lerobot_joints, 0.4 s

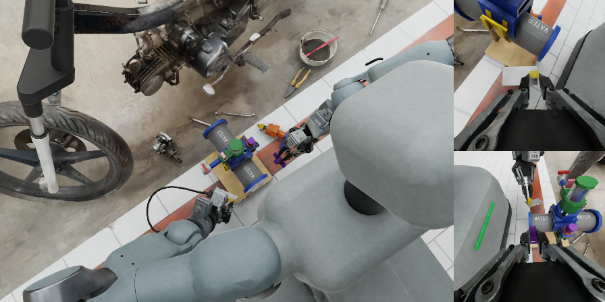R joints -1 21 -87 123 29 -8 -18, 180 -47 263, -6 71 -71, 100 6 -2, 14. L joints -7 -18 115 -119 -54 0 -6, 159 148 179, 13 -57 -81, -83 -51 23, 18. Camera 48 229 1376, 21 -13 -97, -53 -84 0
{"right_j1.pos": -0.9, "right_j2.pos": 21.1, "right_j3.pos": -87.1, "right_j4.pos": 123.4, "right_j5.pos": 29.4, "right_j6.pos": -7.9, "right_j7.pos": -18.5, "right_grip.pos": 14, "left_j1.pos": -6.9, "left_j2.pos": -17.9, "left_j3.pos": 114.5, "left_j4.pos": -119.0, "left_j5.pos": -54.2, "left_j6.pos": -0.1, "left_j7.pos": -5.7, "left_grip.pos": 17}

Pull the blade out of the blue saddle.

{"right_j1.pos": -0.9, "right_j2.pos": 21.1, "right_j3.pos": -87.1, "right_j4.pos": 123.4, "right_j5.pos": 29.4, "right_j6.pos": -7.9, "right_j7.pos": -18.5, "right_grip.pos": 0, "left_j1.pos": 10.1, "left_j2.pos": -29.7, "left_j3.pos": 106.8, "left_j4.pos": -109.3, "left_j5.pos": -60.6, "left_j6.pos": -5.9, "left_j7.pos": -25.3, "left_grip.pos": 0}
